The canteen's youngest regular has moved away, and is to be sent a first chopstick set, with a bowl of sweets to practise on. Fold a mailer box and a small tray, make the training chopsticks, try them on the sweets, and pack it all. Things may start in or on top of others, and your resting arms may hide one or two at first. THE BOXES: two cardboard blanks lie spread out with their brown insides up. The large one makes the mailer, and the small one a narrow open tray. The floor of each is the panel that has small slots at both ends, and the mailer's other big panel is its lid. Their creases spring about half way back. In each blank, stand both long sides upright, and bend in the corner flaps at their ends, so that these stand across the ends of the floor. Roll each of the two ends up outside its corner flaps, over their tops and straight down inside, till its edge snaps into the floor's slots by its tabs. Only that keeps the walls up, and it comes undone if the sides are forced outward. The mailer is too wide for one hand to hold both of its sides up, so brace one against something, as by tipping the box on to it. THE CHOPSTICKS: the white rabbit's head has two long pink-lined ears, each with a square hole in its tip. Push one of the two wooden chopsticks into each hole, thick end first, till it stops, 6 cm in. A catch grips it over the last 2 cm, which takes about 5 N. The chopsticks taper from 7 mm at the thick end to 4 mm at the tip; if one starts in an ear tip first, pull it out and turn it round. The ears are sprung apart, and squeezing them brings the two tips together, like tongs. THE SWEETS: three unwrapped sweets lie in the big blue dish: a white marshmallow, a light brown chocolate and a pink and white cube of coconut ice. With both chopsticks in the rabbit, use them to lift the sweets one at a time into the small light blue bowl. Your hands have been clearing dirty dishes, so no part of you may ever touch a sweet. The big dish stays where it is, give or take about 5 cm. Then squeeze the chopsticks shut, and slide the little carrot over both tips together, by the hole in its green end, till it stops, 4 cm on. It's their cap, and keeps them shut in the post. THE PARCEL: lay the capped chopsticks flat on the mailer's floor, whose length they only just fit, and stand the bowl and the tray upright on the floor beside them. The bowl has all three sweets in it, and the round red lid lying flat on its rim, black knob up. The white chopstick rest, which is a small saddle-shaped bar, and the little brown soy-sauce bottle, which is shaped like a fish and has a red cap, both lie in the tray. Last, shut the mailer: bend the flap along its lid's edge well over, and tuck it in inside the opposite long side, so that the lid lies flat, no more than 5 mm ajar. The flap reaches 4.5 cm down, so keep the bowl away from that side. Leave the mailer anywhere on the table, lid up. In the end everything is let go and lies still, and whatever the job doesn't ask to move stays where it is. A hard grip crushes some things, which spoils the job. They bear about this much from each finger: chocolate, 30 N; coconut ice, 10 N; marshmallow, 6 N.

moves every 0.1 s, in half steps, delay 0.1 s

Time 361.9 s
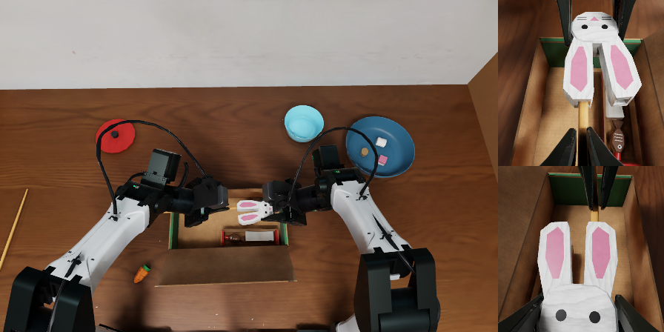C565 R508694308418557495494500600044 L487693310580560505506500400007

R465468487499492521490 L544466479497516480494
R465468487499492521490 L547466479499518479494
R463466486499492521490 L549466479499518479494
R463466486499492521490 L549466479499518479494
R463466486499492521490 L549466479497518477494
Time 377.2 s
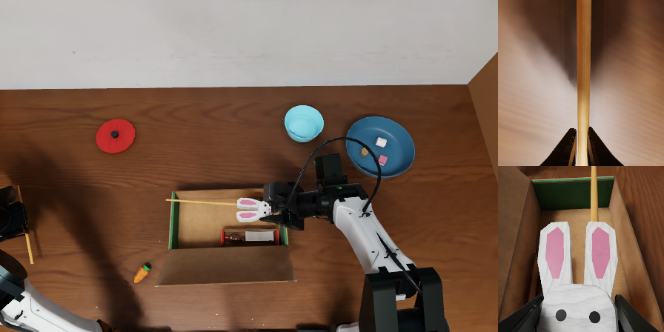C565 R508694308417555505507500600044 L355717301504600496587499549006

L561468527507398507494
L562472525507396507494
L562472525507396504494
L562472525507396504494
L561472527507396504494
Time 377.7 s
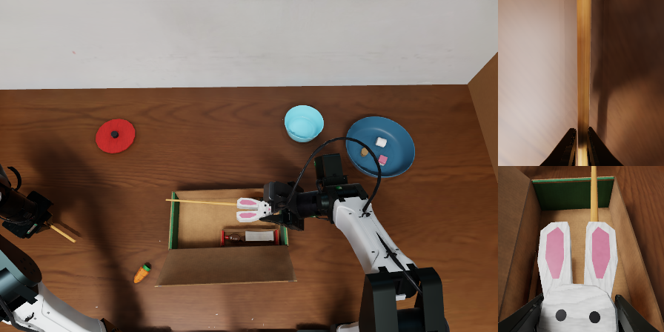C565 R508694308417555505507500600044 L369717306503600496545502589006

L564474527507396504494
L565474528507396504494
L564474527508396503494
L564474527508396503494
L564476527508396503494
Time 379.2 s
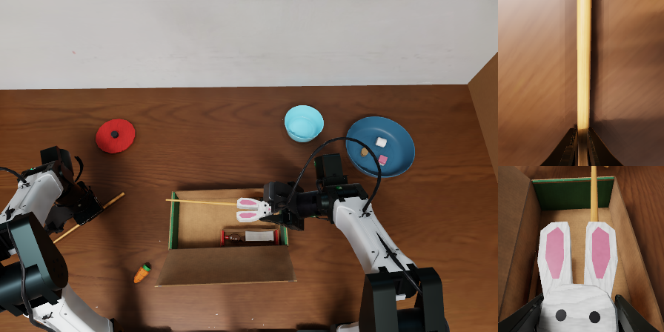C565 R508694308417555505507500600044 L393724315500600500436500576006

L504502496
L504502496
L504502496
L504502496
L504502496
L503502497
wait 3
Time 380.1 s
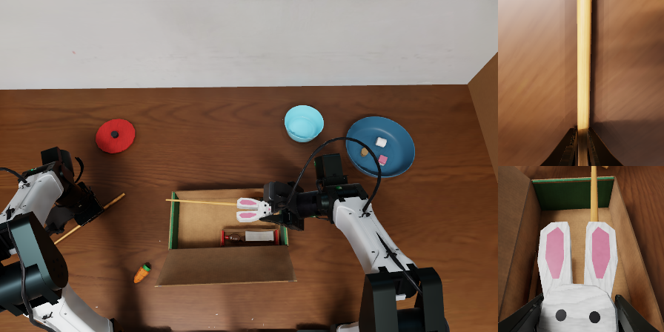C565 R508694308417555505507500600044 L394724315501600500435501576006

L503500500501500499514
L501500499500500500509
L500500500500500500505
hold
hold
hold
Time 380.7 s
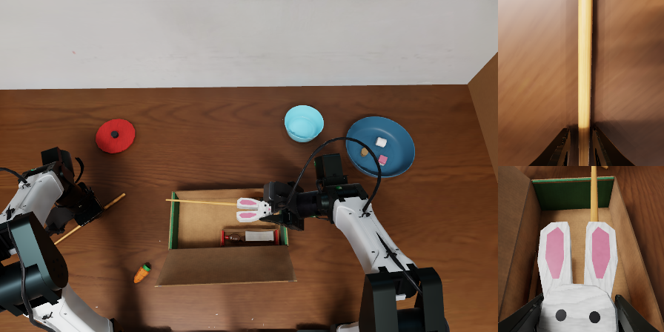C565 R508694308417555505507500600044 L394724315501600500435501576015

hold
L500500500500500500515
L500500500500500500515
L500500500500500500507
hold
hold
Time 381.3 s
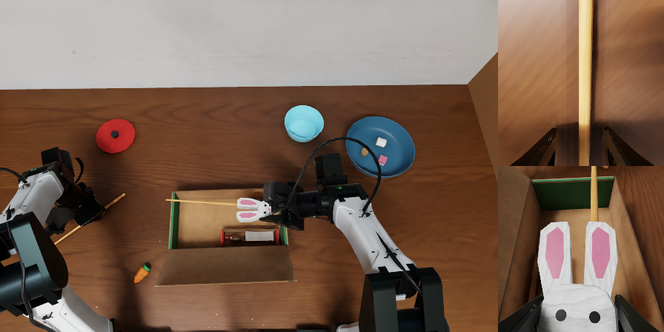C565 R508694308417555505507500600044 L394724315501600500435501576029

hold
L500478500
L500454500
L497446503504524496500
L493438516514550491500
L489438523524572487500
L486438523527584484500
L489440523532592484500
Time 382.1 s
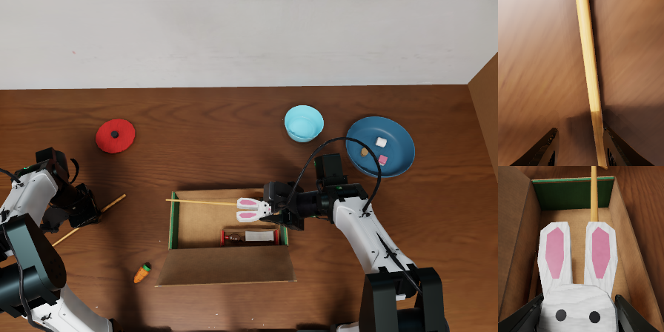C565 R508694308417555505507500600044 L395721312509600496452508588029

L490442524535596484500
L492446520538596484500
L493446521542596486500
L493450521545596489500
L493452521549596490500
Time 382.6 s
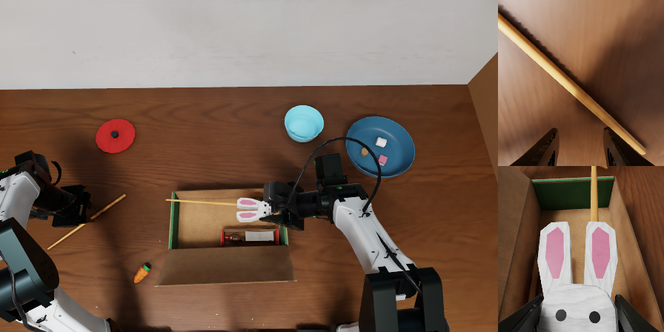C565 R508694308417555505507500600044 L394718312523597503504496600029

L492452520552594493500
L492454520555592493500
L493456518558592496500
L493458518561590496500
L493460518564588498500
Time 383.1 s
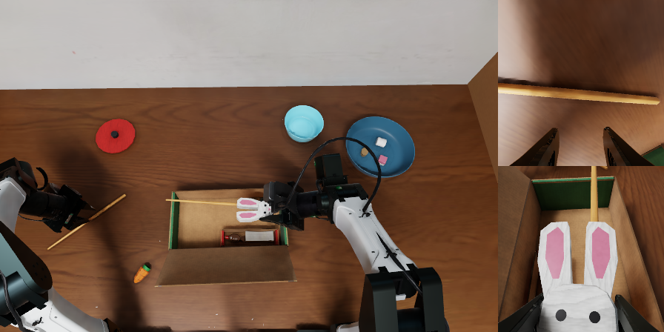C565 R508694308417555505507500600044 L394715312536593512552470580029

L494464517566586501500
L496468516566584504500
L500472511568584505500
L500476508569582507500
L501480507571580508500
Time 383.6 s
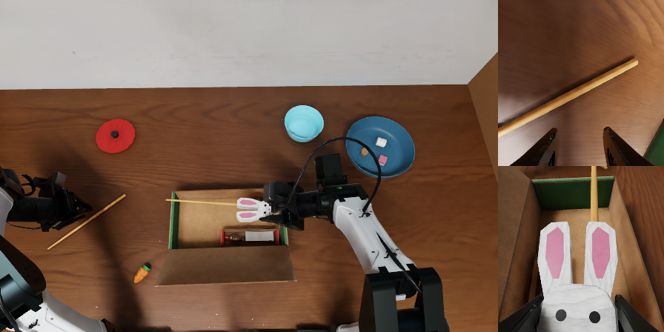C565 R508694308417555505507500600044 L393713313546586523580449532029

L499484507574576511500
L500486508576574511500
L501488507578572515500
L501490507579570517500
L503492506579568520500
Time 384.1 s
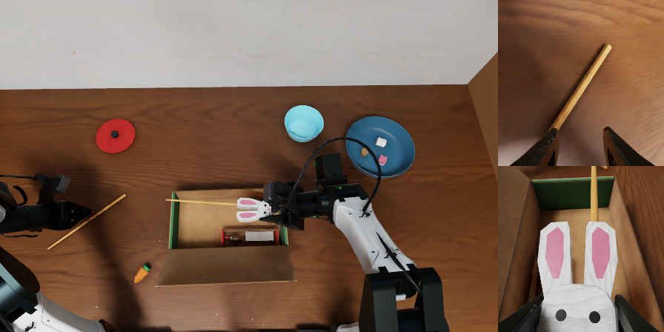C565 R508694308417555505507500600044 L392712313553577535585454474029

L501494507581564521500
L501498507584562524500
L501498507584558524500
L501494507562542517500
L501488507541526510500
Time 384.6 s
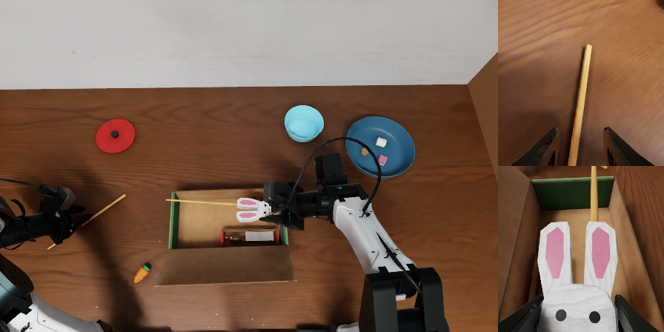C565 R508694308417555505507500600044 L392714313558567546571486431029

L501484507525514506500
L500486506518506501500
L499488504514504500500
L497488506511502500500
L497488506510500499500
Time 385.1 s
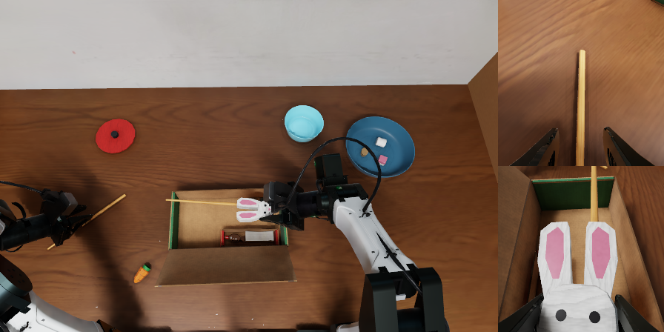C565 R508694308417555505507500600044 L393714313560564548565496424029

L497488506510500499500
L497488506508500497500
L497488506508500497500
L496488504508500497500
L496488504508500497500
L496488504510500499500
L497488506508500500500
L499488504507500499500
L497488503507500499500
L497488506507500499500
L497488506507500499500
L496488504507500499500
L496488504507500499500
L496488504507500499500
L496488504507500499500
L497488506508500500500
L496488507508500500500
L497488503507500499500
L503504506507502499500
L509518508507502499500
L514526508506502497500
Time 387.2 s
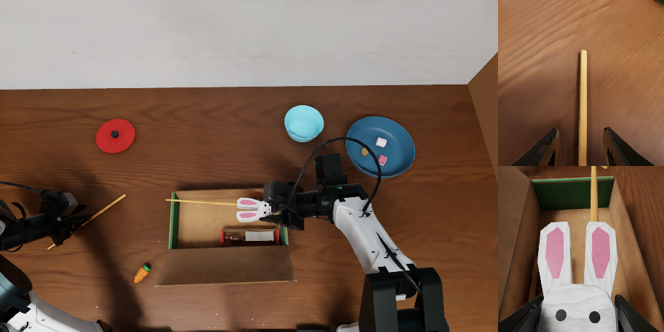C565 R508694308417555505507500600044 L393715314559564549565498424029

L514518506504502496500
L514512508504502496500
L513510510504502496500
L513510510503500494500
L514510508503500494500
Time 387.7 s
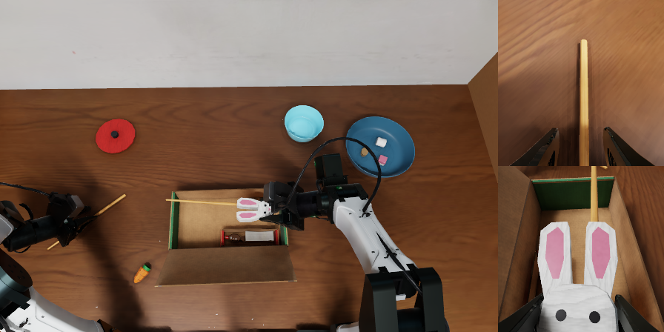C565 R508694308417555505507500600044 L394720315559564549564500423029

L513508510503500494500
L513508510503500494500
L511506508504500493500
L510500507504500493500
L509496506503500494500
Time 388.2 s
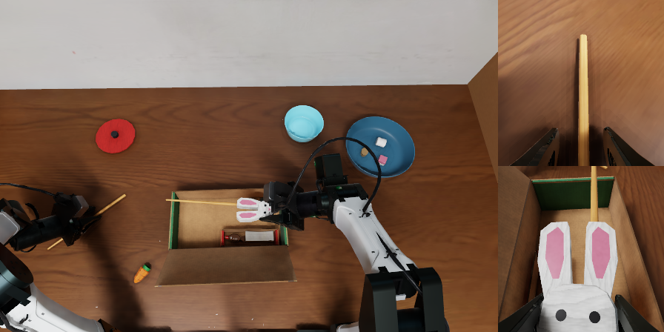C565 R508694308417555505507500600044 L395723315560563549564500423029

L509496506
L507496504
L507496504
L507498504
L507498504
L506496503
L506496503
L506496503
L506498503
L506496503
L506498503
L506496503
L506496503
L506498503
L506498503
L506498503
L506496503
L506498503
L506498503
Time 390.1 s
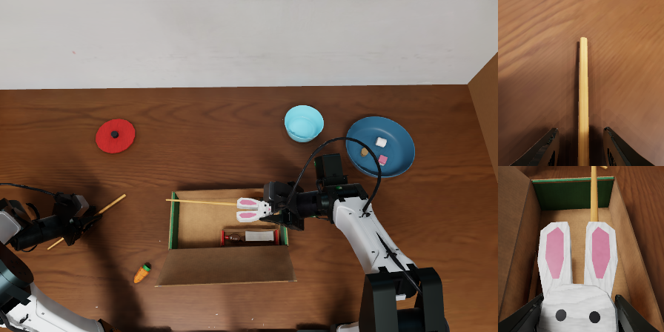C565 R508694308417555505507500600044 L395723316560563549564499423029

L503498503
L503498503
L503498503
L503498503
L503498503501500499470
L503498503501500499471
L503496503501500499492
L501496501503500500494
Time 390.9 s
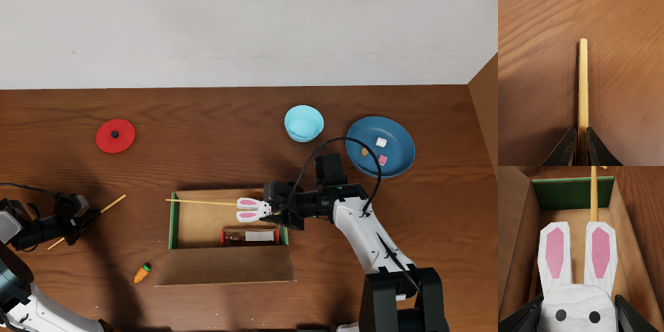C565 R508694308417555505507500600044 L396723316561562549564499423006

L500496503503500500494
L501496501503500500494
L501496501
L501496501
L501496501
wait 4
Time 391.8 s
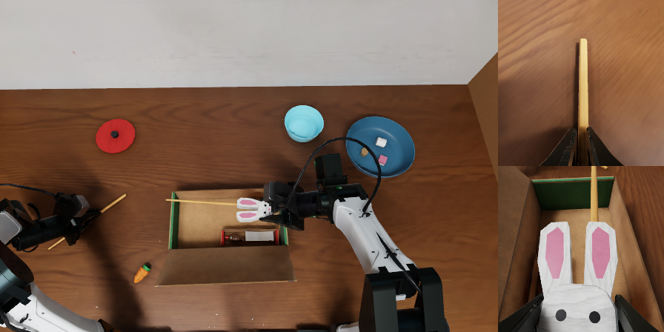C565 R508694308417555505507500600044 L396723316561562550564499423006

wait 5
L500484500
L500470500
L497450503
L494434506
L490418510506500506494
L489406514509500506494
L510384513510508507494
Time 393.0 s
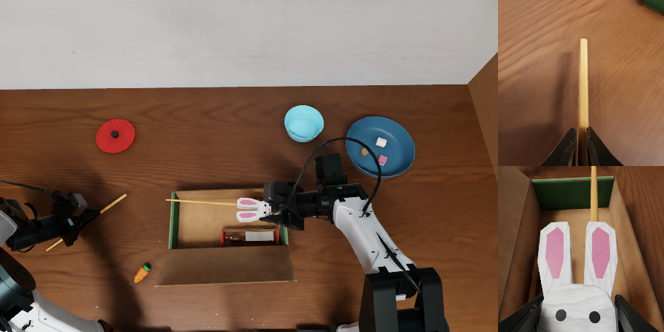C565 R508694308417555505507500600044 L399715314563561548564494423006

L533370510510516507494
L562366505513524510494
L578372501516530513494
L595388495516536510494
L603400493514538508494
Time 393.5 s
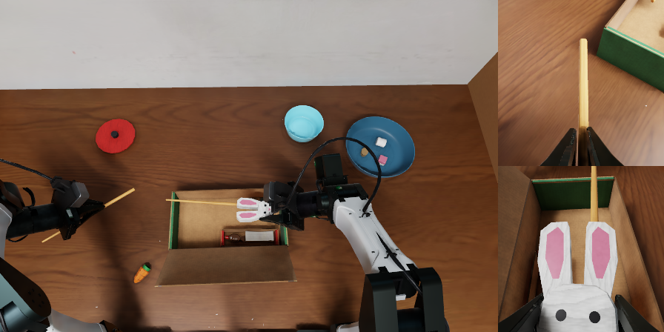C565 R508694308417555505507500600044 L413692311570561538553492415007

L613424488514542508494
L620440487514542508494
L626470484513542504494
L629494478508542503494
L623534476501536501494
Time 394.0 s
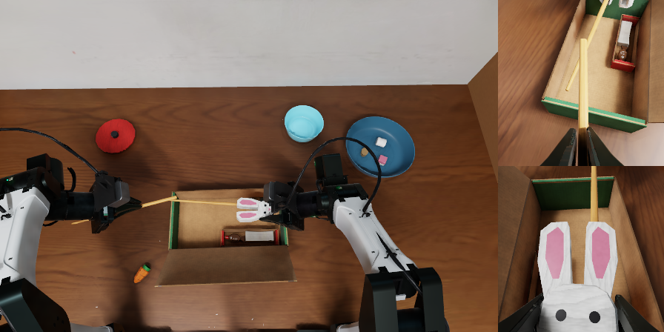C565 R508694308417555505507500600044 L441682307577562517523499403007

L617556478499532499494
L589546484496518499494
L565528491494506500494
L551512500494498500494
L548506503496494499494
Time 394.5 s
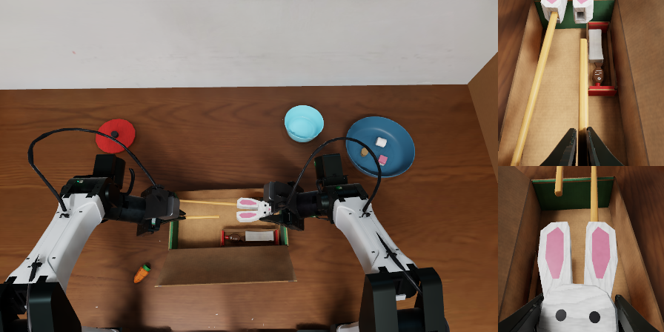C565 R508694308417555505507500600044 L463691304578562503502502400007

L530498501496494499494
L510494501494494500494
L499492504497494500494
L496490507
L496490507
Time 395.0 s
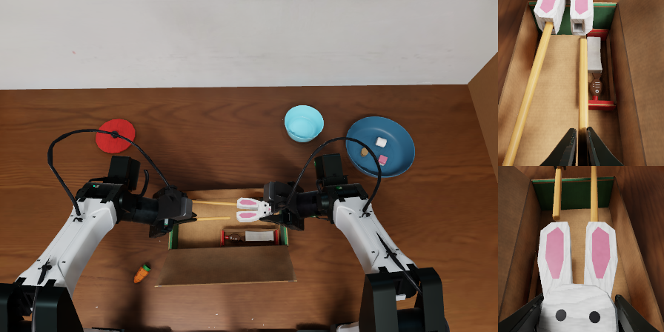C565 R508694308417555505507500600044 L468693303579562502504499400007

L496490507
L496490507
L496490507
L496490507
L497492506
L497494506
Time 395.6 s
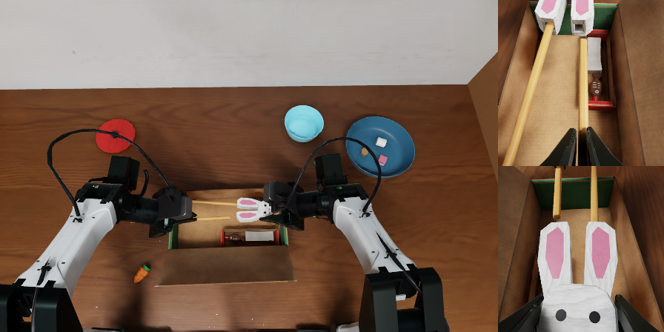C565 R508694308417555505507500600044 L468692303579562502504498400007

L497494506
L497496506
L497496506
L497496506
L497496506
L497496506
L497496506
L497496506
L497496506
L497496506
L497496506
L497496506
L499496504
L499496504
L501496504
L503502506
L506508506503500497494
L506508503
L510510496
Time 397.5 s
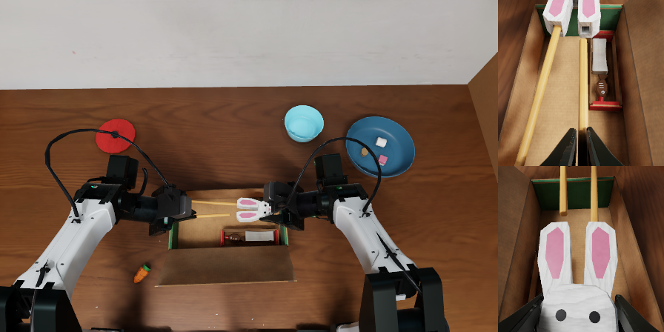C565 R508694308417555505507500600044 L468692305579561505505502400007

L514510491494500497494
L520510489493502499494
L520510486493502499494
L518510484493502499494
L511512486493502499494
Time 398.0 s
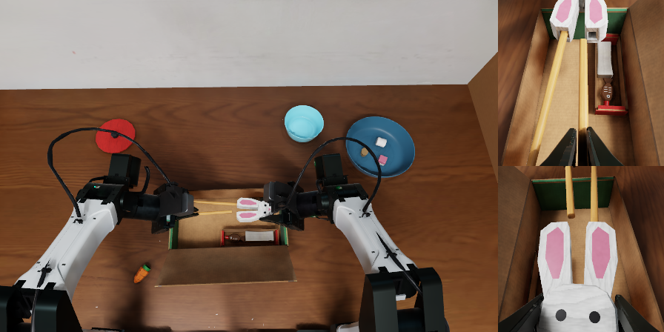C565 R508694309417555505507500600044 L469692306579561506506503400007

L510512484493502499494
L507512484494502500494
L507512484494502500494
L507512484
L507512484
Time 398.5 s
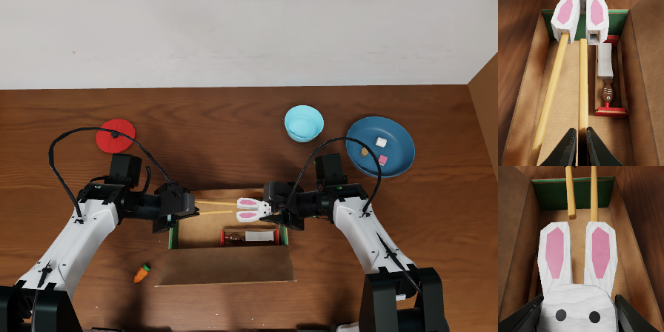C565 R508694309417555505507500600044 L470691306579561506506502400007

L507512484
L507512484
L506510489
L503506494
L503502497
hold
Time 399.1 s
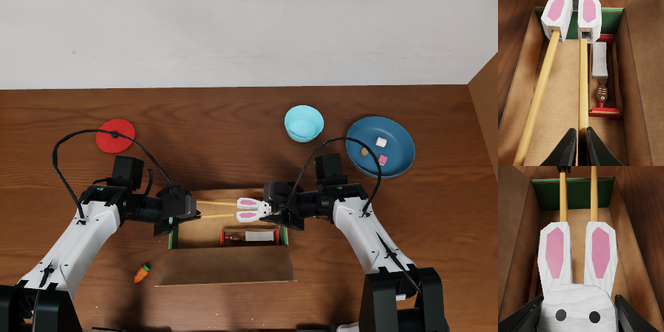C565 R508694309417555505507500600044 L471693305579561504505500400007

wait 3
L506502497
L508502497
L508500497
L507500499
L506500500
L506502500
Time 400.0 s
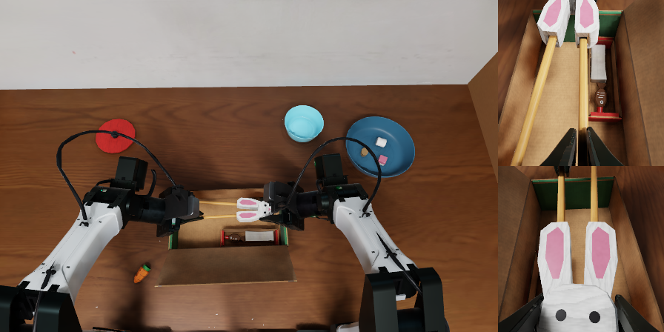C565 R508694309417555505507500600044 L472693304579561504505500400007

hold
hold
hold
hold
L503502500
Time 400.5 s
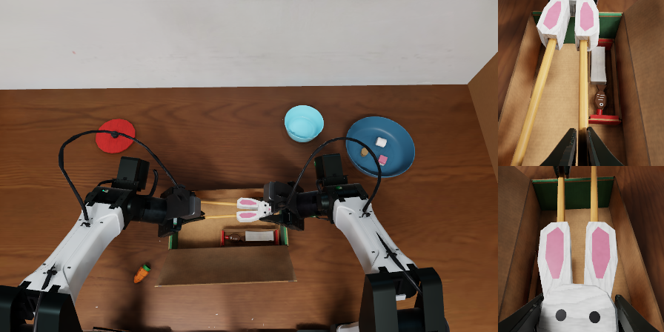C565 R508694309417555505507500600044 L473693304580560504505500400007

L507502501
L510502501
L510502501
L510502499
L510502499
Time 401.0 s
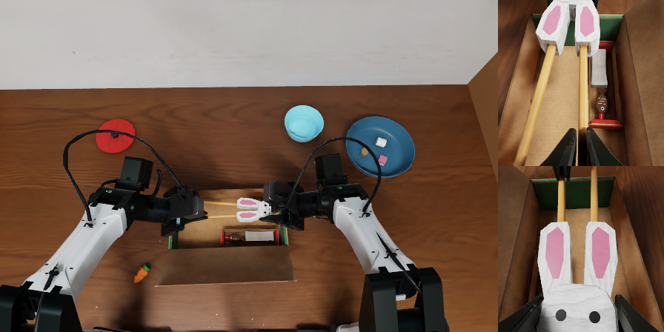C565 R508694309417555506507500600044 L475693304580560504505501400007

L506502500
hold
hold
hold
R499498499 L510500499499502499494
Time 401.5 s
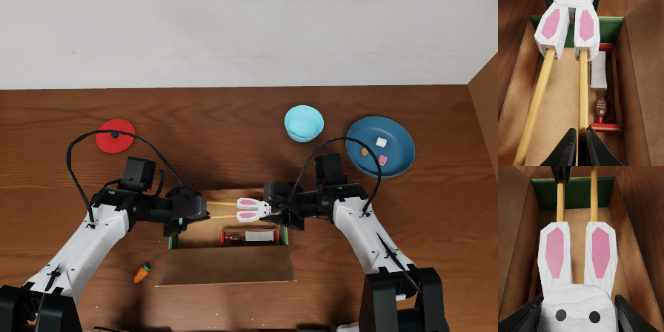C565 R508694309417555506507500600044 L476693304579561504505500400007

R494494497500498503490 L518496499500504497494
R491492494499496504490 L527494496500504494494
R489490494500496506490 L531492494499504493494
R487490493500494506490 L528492491496504493494
R484486493500494508490 L531488489496506490494
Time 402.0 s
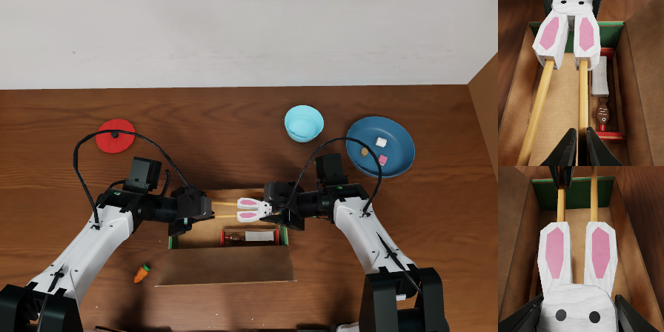C565 R508694308417555506507501600044 L479693305580560504504502400007

R480484492500492511490 L534486489497508489494
R479480490500492511490 L538484487496508487494
R475478489500490514490 L540480486497510486494
R472476486500490517490 L542478483496510484494
R472474486500490517490 L544478481496512484494
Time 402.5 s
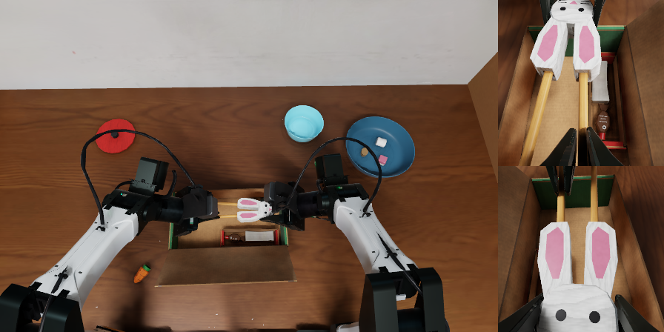C565 R508694308417555506507501600044 L482693305579561504504502400007

R470474485500490517490 L544478481494512483494
R470474485499488518490 L545476480496512482494
R469474483499488518490 L547476481496514482494
R467472485499488518490 L548474480496514482494
R466470483499488518490 L548474480494514480494
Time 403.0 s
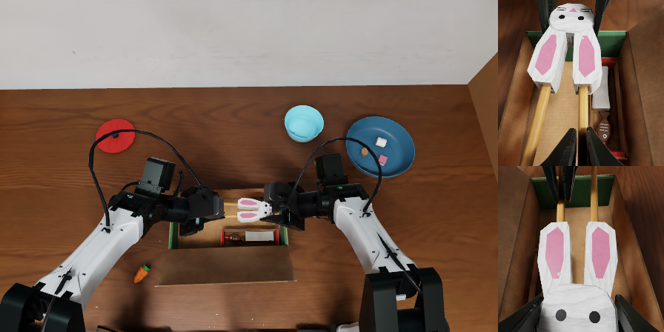C565 R508694308417555506507500600044 L485693305579561505504502400007

R466470483499488518490 L544474479494514480494
R466470483497488520490 L544474479494516480494
R465470482499488521490 L547474479494516480494
R465470482499488521490 L545474477494516480494
R465470482499488521490 L548472477494516480494
